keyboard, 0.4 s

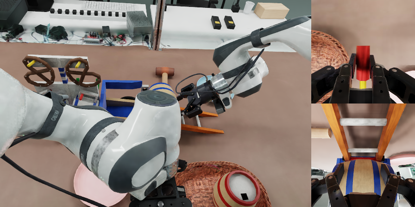R 148 632 542, -75 66 -6, 8 1 -100, 74. L 66 590 145, 12 95 -28, -99 10 -9, 22. Camera 745, 8 75 66, 99 -10 0

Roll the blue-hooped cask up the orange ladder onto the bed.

R> a35 r7 s3 x1 L> f9 w7 x22
